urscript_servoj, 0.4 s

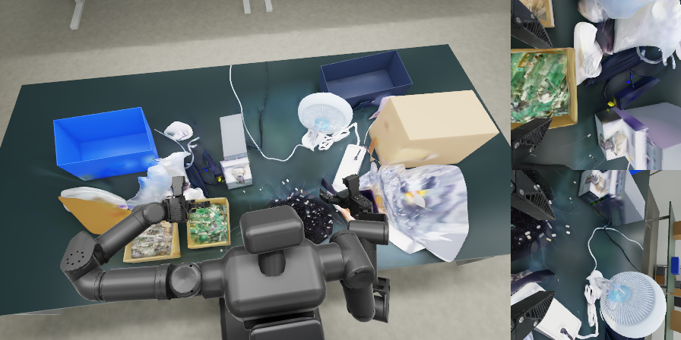R joints 26 -12 -30 -156 -3 72 43, 369 -315 216, 77 25 -59, 30 -95 -2, 108. L joints 81 94 60 -127 121 30 37, 369 276 135, 38 -20 -90, -8 -98 19, 108. Camera -107 40 1351, 45 -3 -89, -11 -99 -2
servoj([0.4498, -0.2130, -0.5303, -2.7278, -0.0581, 1.2612, 0.7464]) # right
rq_move(0) # right
servoj([1.4056, 1.6427, 1.0412, -2.2240, 2.1077, 0.5268, 0.6412]) # left
rq_move(0) # left

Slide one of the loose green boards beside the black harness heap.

servoj([1.4148, 1.9543, 1.0046, -2.1074, 2.4422, 0.4547, 0.8842]) # left
